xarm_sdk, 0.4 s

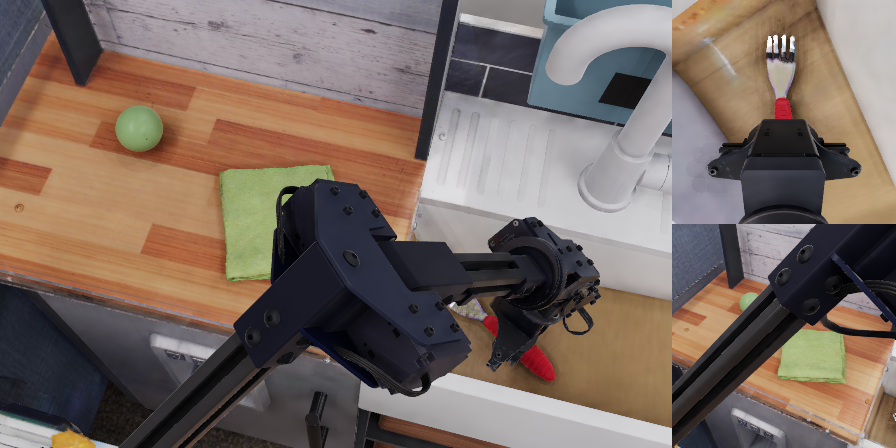R 284 -259 55, -2 2 -100, 90 -44 -3, 20. Camera 22 -165 744, 43 13 -90, 30 -95 0
arm.set_servo_cartesian([284.2, -259.4, 54.7, -178.3, -0.5, 64.0])
arm.set_gripper_position(337)

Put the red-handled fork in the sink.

arm.set_servo_cartesian([288.1, -264.2, 52.9, -179.8, -0.1, 63.5])
arm.set_gripper_position(0)
